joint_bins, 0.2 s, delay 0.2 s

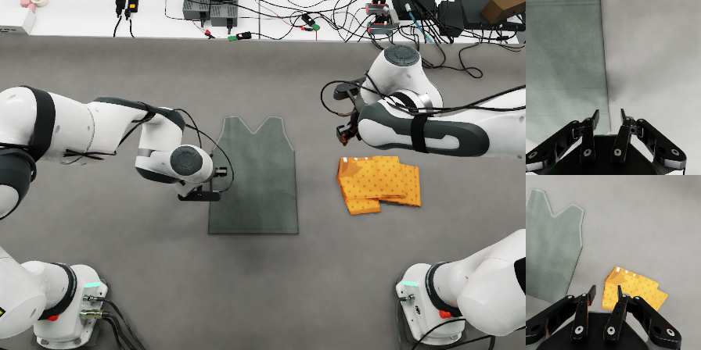R joints 38 -3 -10 -139 -2 135 10, 420 -294 187, 0 0 -100, 35 -94 0, 49. L joints -36 19 -8 -138 59 162 81, 366 157 40, 31 1 -95, 0 100 1, 50. Camera -49 4 1023, 39 -3 -92, -1 -100 3

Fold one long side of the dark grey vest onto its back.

128 128 128 128 128 128 128 139 128 128 128 128 128 128 128 141
